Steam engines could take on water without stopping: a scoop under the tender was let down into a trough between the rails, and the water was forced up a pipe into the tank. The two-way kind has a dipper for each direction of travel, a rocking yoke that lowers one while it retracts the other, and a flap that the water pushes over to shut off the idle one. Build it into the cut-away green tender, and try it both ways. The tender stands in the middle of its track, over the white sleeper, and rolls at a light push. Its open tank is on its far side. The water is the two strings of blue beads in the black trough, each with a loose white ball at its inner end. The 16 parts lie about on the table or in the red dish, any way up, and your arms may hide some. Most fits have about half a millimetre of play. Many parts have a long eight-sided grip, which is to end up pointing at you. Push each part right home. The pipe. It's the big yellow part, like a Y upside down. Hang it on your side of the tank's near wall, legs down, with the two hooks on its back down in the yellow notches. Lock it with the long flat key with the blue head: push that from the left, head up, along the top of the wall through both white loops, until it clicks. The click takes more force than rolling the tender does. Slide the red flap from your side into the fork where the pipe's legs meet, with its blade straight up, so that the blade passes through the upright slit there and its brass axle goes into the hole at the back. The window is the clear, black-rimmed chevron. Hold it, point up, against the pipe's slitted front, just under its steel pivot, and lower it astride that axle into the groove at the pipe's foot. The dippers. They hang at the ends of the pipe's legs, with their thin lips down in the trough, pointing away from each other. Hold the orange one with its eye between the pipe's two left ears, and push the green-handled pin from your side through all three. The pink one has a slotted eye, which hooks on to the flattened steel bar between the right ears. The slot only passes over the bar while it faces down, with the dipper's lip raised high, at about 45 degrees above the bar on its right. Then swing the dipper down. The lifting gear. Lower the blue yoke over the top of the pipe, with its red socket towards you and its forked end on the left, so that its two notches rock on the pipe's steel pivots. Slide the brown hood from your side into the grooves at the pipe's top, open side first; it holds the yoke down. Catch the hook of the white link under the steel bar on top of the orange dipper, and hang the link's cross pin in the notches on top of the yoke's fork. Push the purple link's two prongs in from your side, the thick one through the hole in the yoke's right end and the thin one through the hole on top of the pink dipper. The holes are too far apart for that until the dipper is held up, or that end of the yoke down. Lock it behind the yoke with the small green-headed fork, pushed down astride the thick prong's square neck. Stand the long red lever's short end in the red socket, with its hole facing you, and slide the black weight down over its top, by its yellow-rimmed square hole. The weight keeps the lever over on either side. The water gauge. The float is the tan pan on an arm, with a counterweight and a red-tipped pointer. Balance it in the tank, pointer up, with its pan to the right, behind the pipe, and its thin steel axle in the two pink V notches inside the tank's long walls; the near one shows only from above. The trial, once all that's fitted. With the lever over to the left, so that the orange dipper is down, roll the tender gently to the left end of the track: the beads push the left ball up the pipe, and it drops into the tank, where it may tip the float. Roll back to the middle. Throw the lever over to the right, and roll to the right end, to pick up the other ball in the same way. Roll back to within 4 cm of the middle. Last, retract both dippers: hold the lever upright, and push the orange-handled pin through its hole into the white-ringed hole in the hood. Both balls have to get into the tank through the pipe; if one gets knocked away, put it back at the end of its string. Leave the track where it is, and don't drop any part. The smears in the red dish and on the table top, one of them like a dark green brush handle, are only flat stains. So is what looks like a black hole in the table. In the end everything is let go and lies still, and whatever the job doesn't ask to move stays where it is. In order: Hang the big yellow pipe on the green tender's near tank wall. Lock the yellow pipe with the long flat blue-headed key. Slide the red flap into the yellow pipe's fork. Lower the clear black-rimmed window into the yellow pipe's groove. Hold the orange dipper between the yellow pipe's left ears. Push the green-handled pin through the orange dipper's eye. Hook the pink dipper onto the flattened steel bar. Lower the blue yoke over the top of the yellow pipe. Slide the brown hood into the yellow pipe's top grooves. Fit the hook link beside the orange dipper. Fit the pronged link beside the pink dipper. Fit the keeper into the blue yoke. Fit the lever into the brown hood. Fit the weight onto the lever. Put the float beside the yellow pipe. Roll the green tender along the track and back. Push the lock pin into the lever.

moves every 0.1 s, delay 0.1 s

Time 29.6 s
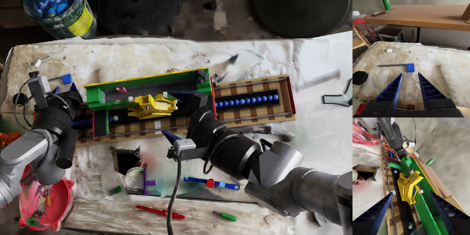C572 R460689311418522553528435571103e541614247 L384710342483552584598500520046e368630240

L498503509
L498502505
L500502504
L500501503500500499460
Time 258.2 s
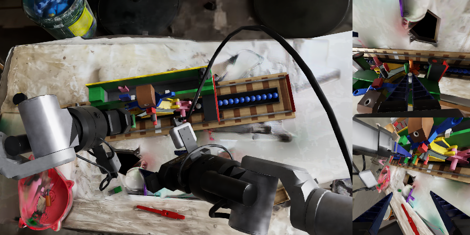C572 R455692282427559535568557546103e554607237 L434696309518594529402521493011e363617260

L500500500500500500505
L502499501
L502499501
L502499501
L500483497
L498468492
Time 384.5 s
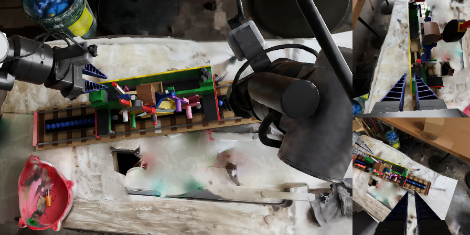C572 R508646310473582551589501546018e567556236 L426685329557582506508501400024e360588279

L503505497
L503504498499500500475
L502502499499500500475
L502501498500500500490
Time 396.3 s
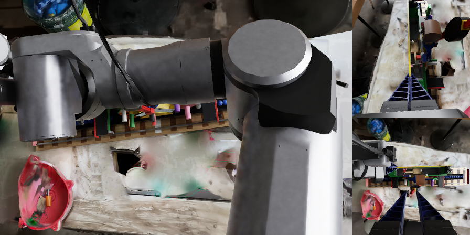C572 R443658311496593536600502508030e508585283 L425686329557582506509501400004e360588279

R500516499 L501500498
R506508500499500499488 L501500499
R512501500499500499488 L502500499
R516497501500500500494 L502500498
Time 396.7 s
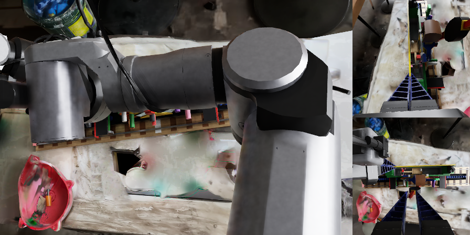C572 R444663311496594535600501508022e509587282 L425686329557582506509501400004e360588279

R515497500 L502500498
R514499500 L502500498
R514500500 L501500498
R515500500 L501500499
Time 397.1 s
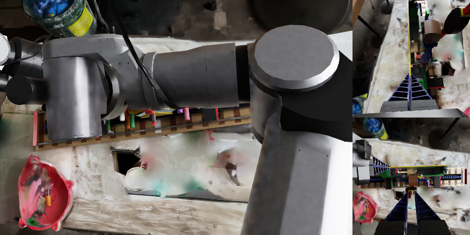C572 R451662312496593535600501508019e515586282 L425686329557582506509501400004e360588279

R514501500 L502500498
R514502500 L502500498
R514503500 L502500499
R513504501 L501500498
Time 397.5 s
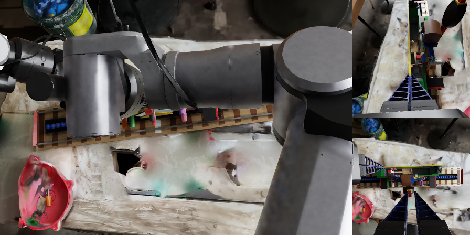C572 R457662312496594535600501508019e521586280 L425686329557582506509501400004e360588279

R512504500 L501500498
R507502499 L501500498
R502501499 L501500499
L502500498
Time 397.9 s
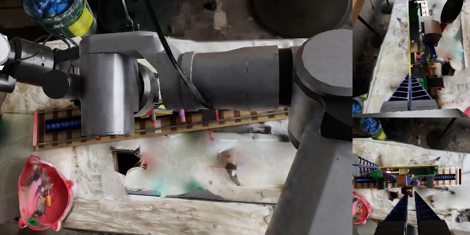C572 R461663312496594535600501508019e525585279 L425686329557582506509501400004e360588279

L502500498
L502500499
L501500498
L501500498
L501500499
L501500498
L502500498
L502500499
L501500498
L501500498
R499485499500500500510 L502500499
R499470499500499500510 L502500499
R494455495502496500505 L501500498
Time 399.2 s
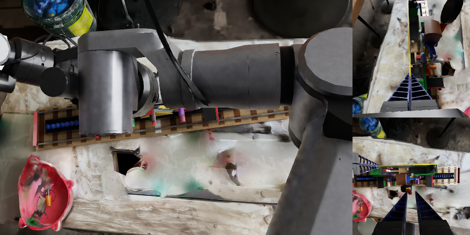C572 R461660311496594534600501508025e525584279 L425686329557582506509501400004e360588279

R493450489502493500500 L501500498
R498451483502494500500 L502500499
R505454480 L502500499
R508462480501501500500 L508500499
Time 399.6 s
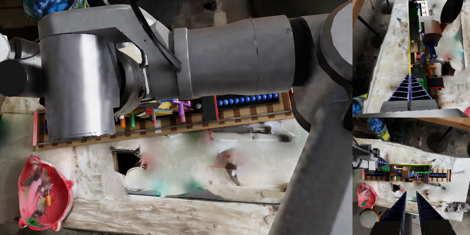C572 R461641305495594534599500514028e527574281 L425686329557582506509501400004e360588279

R509468483500503500500 L516500500
R509475485500504501500e508469497 L520500501
R507480489501504502500e509467496 L520500500
R505490495 L520500500
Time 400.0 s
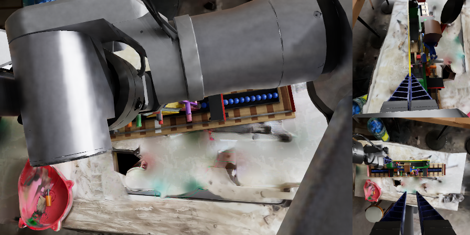C572 R465629298496594534600501508028e529565280 L430686330557582506509501400004e363588281

R501497498 L520500500
L520500500
Re500486499 L520500500
Re500483498 L520500500
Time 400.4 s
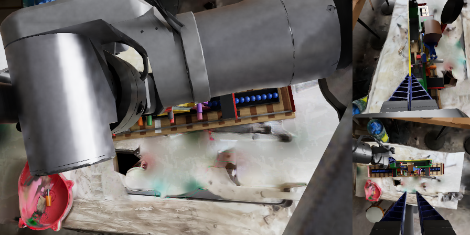C572 R465627297496594534600502508028e531561279 L437686330557582506509501400004e367589283

L520500500
L520500500
L520500500
L519500500
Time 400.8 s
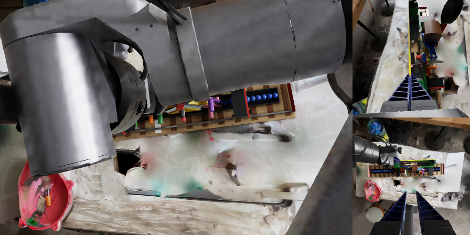C572 R465627297496594535600501508028e531557279 L445686331557582506509501400004e373589284

Re499492499 L519500500
Re499491499 L520500500
L520500500
L519500500
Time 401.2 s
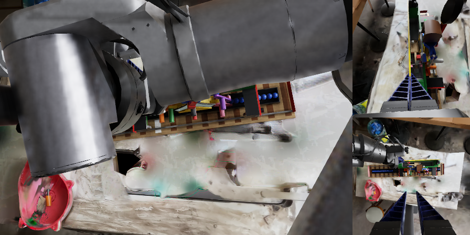C572 R465627297496594535600501508028e531555279 L452686331557582506509501400004e378590285

L519500500
L520500500
L520500500
L519500500
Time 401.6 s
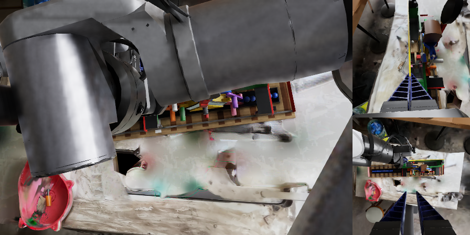C572 R465627297496594535600501508028e531555278 L459686332557582506509501400004e384591286

L519500499
L519500499
Re499494499 L519500500
Re499494499 L519500500
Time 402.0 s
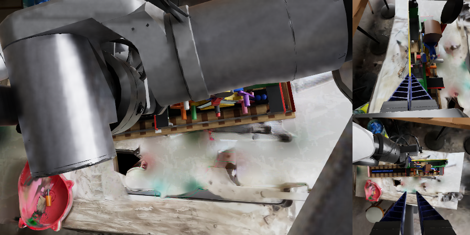C572 R465627297496594535600501508028e531554278 L466686332557582506509501400004e391592286

L519500499
L518500499
L517500499
L510500498
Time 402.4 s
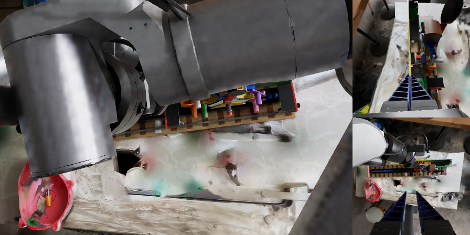C572 R465627297496594535600501508028e531553278 L472686333557582506509501400004e398593285

L505500498
L503500497
L503500497
L503500497
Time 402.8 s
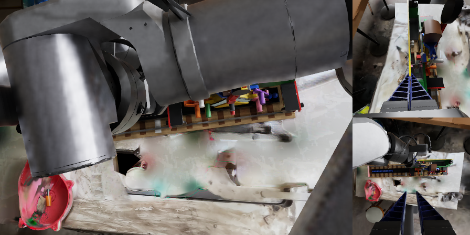C572 R465627297496594535600501508028e531553278 L474686333557582506509501400004e400593285

L503500497
L503500497
L503500497
L503500497
L503500497
L503500497
L503500497
L503500497
L489500496
L476500494
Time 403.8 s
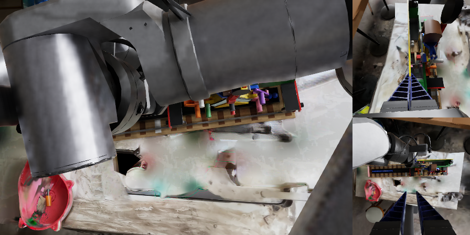C572 R465627297496594535600501508028e531553278 L473686333557582506509501400004e398593285

L469500493
L470500494
L470500494
L469500494
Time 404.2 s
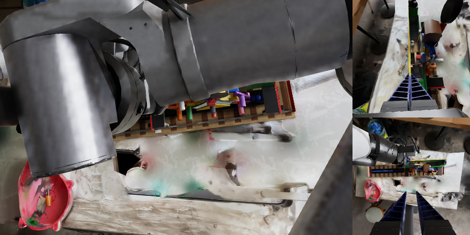C572 R465627297496594535600501508028e531553278 L461686332557582506509501400004e386591286

L468500494
L469500494
L469500494
L468500494
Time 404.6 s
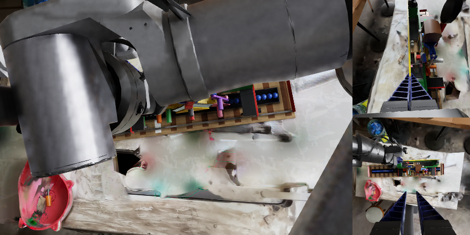C572 R465627297496594535600501508028e531553278 L447686331557582506508502400004e375589285

L468500494
L468500494
L469500494
L470500495
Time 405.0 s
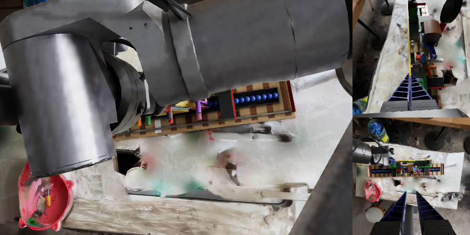C572 R465627297496594535600501508028e531553278 L434686330557582506508502400004e365589282

L477500495
L482500496
L490500497
L496500498
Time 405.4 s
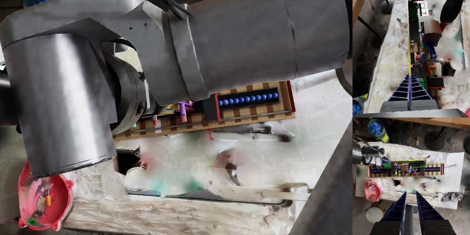C572 R465627297496594535600501508028e531553278 L425686329557582506508501400004e360588279

L499500498
L499500498
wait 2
L499500498
L499500498
hold
L499500498
L499500498
L499500498
hold
R500504502494507504540 L499500498499500500516
R501508504488514509540 L499500498499500500516
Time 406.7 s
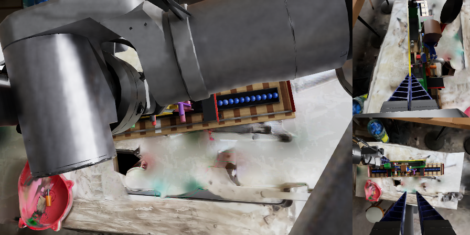C572 R465627296496594533600503506035e532554278 L425686329557582506508501400006e359588279

R502511508484521513540 L493487497500499499511
R502513509481524515540 L488471498501497498500
R503514510480525516529 L491467490501492493500
R503514510480526517513 L500470482501488488500
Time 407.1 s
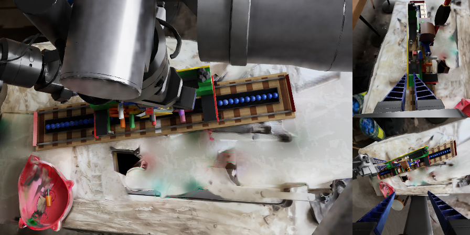C572 R466632298483598513594520474096e539560274 L421680326559581507513500401020e353584276

R502514510480526516500 L500482472499481486515
R503514510480525516500 L499488469497477485515
R503514510480525516500 L492496462494473487508
R504515511480526516500 L487500462493469489500
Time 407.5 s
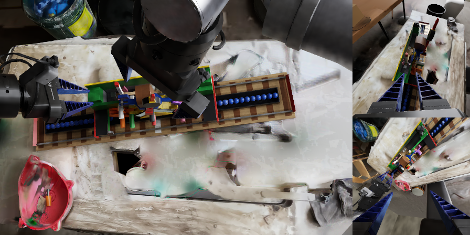C572 R466638301459591495571528435103e547569269 L420674315568569524541491409033e339579264

R503515511480526516500 L482505458491469493500
R504515510479525515500 L477509457489470497500
R504514510480525516500e509532483 L473509458489471501500
R503515510480525516500e508533480 L470511456488470503500
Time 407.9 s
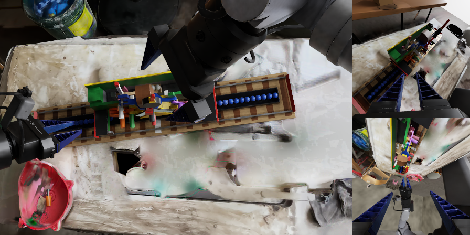C572 R466643305435575490535518408103e552579263 L410677298557569544576475440034e332575256

R503515509479525516500 L469511455487473506500e491503481
R503515510479526516500 L468512453486476508500e491506480
R504516510479526516500 L470510455486477509500
R504516509480525516500 L470509455486480511500
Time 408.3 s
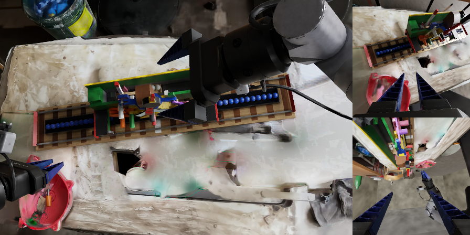C572 R466648309416554499497493400103e554592254 L396683279530583547595477480034e329576250

R504515509480525516500 L473509455487483512500
R503515509479525516500 L476509455487485511500e498517488
R503515509480523515500 L481513463488489509500e498520486
R504515508481522514500 L484517473491491508500
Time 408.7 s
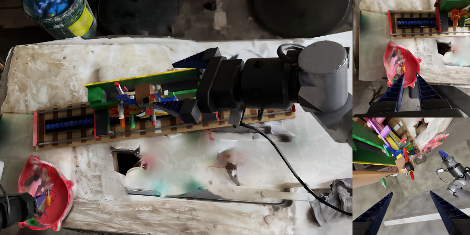C572 R467653313408534519468461414103e554603244 L383688260504594534599493508034e329580248

R504513507484520513500 L490520489496495505500
R502510504486517511500 L495521499499498502500
R501507504489514509500 L497512502
R501506503491511508500 L499503502e499505494
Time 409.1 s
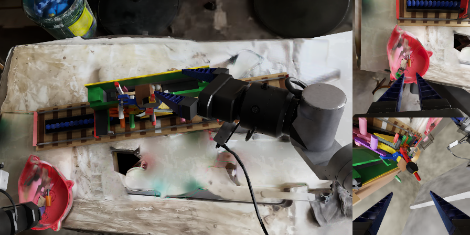C572 R468658316411523538456437436103e552610235 L380696255496596528599500514034e330587246

R500503501495506504500 L500500502e499503494
L498499503
Re498503497 L498499503
Re498504497 L498499503
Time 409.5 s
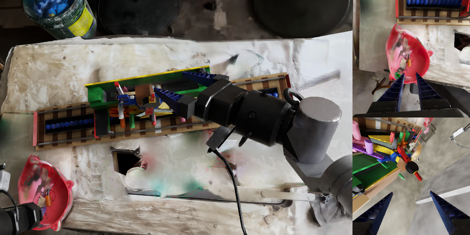C572 R468659317412521543455431443103e551613232 L380697255497596527599499514034e330588245

L498499503
L498499503
L498499503
L498499503
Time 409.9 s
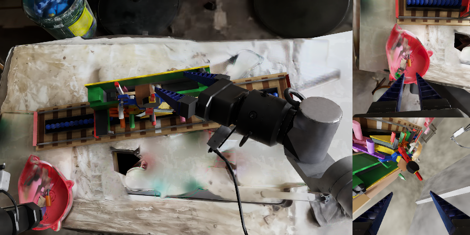C572 R469659317413521543455431443103e551613231 L380696255496596528599500514034e330588245

L499499502
L499499502
L499499502
L499499502
L499499502
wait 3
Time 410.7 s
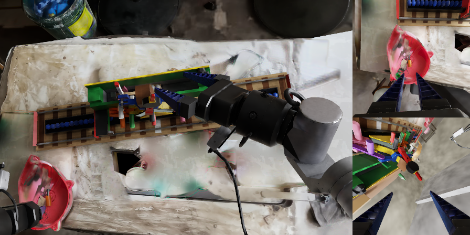C572 R469659317412521543455431443103e551613231 L379696256496596528599500515034e330588245

hold
L499506502
L499512504
L500515505
L502511503
L501511503
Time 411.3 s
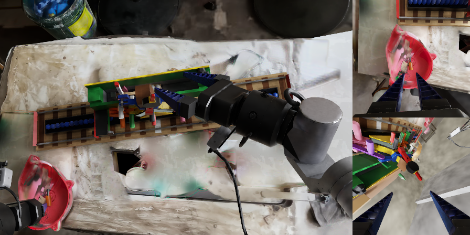C572 R469659317412521543455431443103e551613231 L378700257495596528599500515034e331590246

L502513503
L501514503
L502510502
L502511501
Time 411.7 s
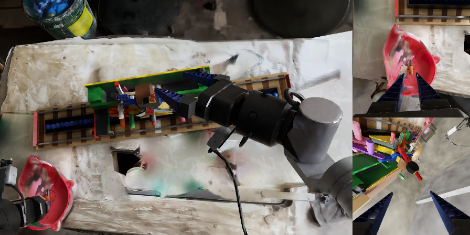C572 R469659317412521543455431443103e551613231 L378705259495596528599500514034e332592246

L502513502e504511497
L502510501e502509496
L502506499
L503506498
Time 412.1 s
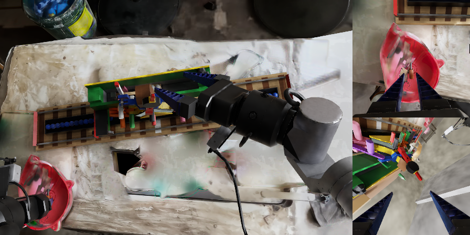C572 R469659317412521543455431443103e551613231 L378708261495596529599500515034e333594246

L503504498500500500466
L503502497500500500466
L503502497500500500481
L504502497499500499488
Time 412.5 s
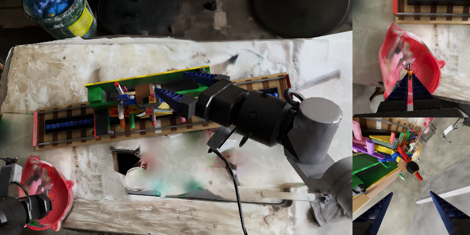C572 R469659317412521543455431443103e551613231 L377709261495596529599501514012e333595245

L504501497499500499488
L503501497499501499488
L503495497
L503490497
